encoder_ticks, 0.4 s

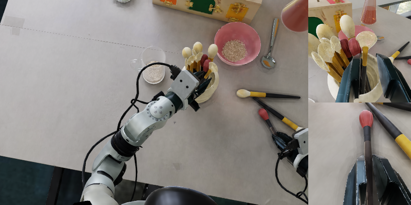R joints -25 -62 33 34 51 -2 48, 309 -248 11, 57 59 -57, 64 -76 -14, 9. L joints -39 14 -15 -15 -30 52 3, 382 -3 137, 80 -54 -25, -55 -83 6, 21. Camera 91 54 908, 24 6 -97, 25 -97 0
1759,1344,2428,2435,2629,2028,2594,9,1609,2210,1879,1877,1708,2635,2084,21

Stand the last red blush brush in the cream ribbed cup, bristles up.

1769,1295,2421,2356,2650,2082,2575,0,1611,2213,1881,1874,1707,2638,2084,21
